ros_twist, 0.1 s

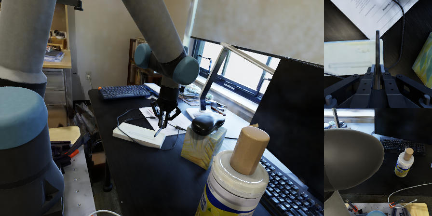R 433 171 92, -10 -8 -99, 69 -73 -1, 8. Camera 85 -367 448, 48 77 -41, 87 -46 14

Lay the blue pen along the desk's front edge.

twist: {linear: {x: -0.037, y: -0.064, z: -0.010}, angular: {x: 0.07, y: -0.01, z: 0.21}}
gripper: {position: 0.000}
